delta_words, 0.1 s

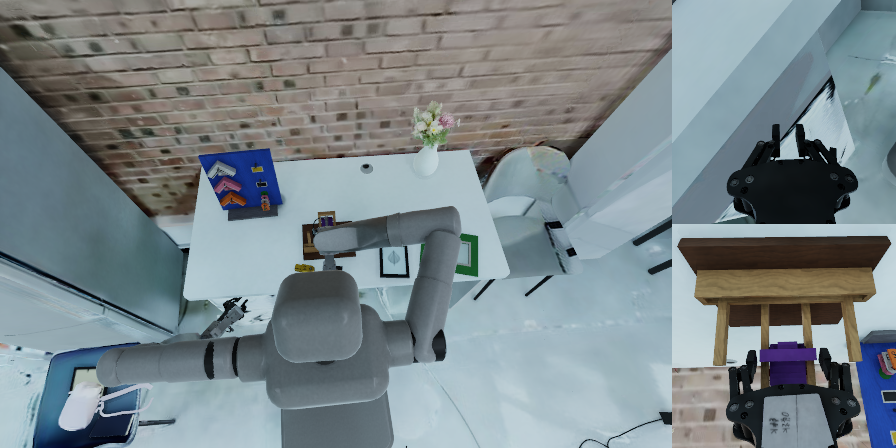R -44 1111 571, -4 84 54, -100 0 -8, 70. L -381 1318 375, 39 42 82, 69 46 -57, 18. Camera 1220, -1 88 47, 100 1 0

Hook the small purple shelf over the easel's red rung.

R down 3 tipaway 0 close 40 L tipaway 0 open 2
